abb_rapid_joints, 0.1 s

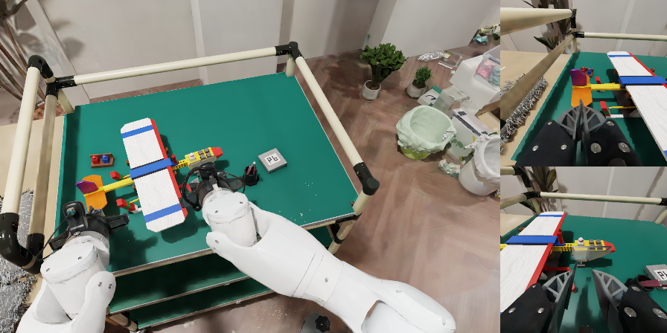R joints -47 -79 35 -74 62 31 -45, 634 11 99, 81 13 -57, 16 -99 1, 33. L joints 70 -58 -65 -96 -61 38 44, 585 265 109, 81 13 -57, 16 -99 0, 0. Camera 183 14 767, 56 -15 -82, -24 -97 1
T_ROB_R: MoveAbsJ [-47.1,-79.3,35.4,-74.0,61.9,30.8,-44.7], vmax, fine, tool0;
T_ROB_R: g_MoveTo 32.7;
T_ROB_L: MoveAbsJ [70.3,-57.9,-65.4,-96.2,-60.7,37.5,44.1], vmax, fine, tool0;
T_ROB_L: g_MoveTo 0.0;

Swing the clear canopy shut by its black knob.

T_ROB_R: MoveAbsJ [-45.0,-81.7,34.4,-67.4,60.9,28.9,-41.6], vmax, fine, tool0;
T_ROB_R: g_MoveTo 31.9;
